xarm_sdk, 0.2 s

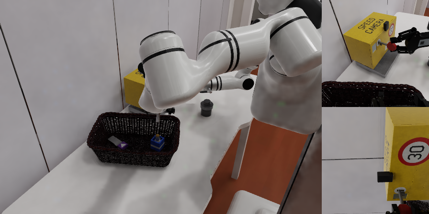R 421 -34 148, 78 63 0, 0 0 -100, 27. L 350 118 160, 35 -62 -70, -89 -46 -4, 61. Camera -50 783 731, 42 -70 -58, -86 -51 0
right.set_servo_cartesian([421.5, -34.2, 148.2, -90.1, -0.1, -51.3])
right.set_gripper_position(371)
left.set_servo_cartesian([350.2, 118.4, 160.2, -176.7, -45.1, -65.0])
left.set_gripper_position(841)

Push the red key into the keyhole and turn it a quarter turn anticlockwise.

right.set_servo_cartesian([429.4, -34.1, 149.0, -90.0, 0.1, -51.7])
right.set_gripper_position(0)
left.set_servo_cartesian([350.0, 118.4, 160.3, -176.9, -45.1, -64.9])
left.set_gripper_position(850)
